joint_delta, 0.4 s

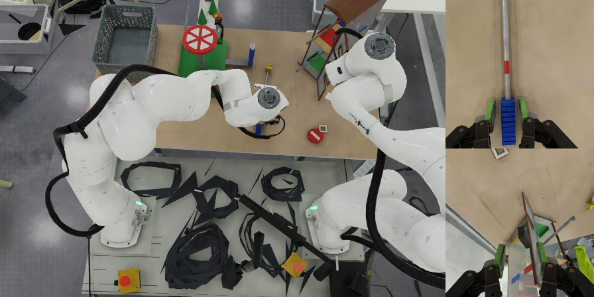R joints 22 -44 -10 -152 -20 126 -135, 402 -371 239, 35 -9 -93, 36 93 4, 42. L joints -52 19 -9 -118 25 143 -70, 336 -121 19, 25 -4 -97, -15 -99 0, 33. Camera -239 24 1178, 37 0 -93, 3 -100 1

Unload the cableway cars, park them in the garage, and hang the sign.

R463525567545531453687499 L395481585446777550227499
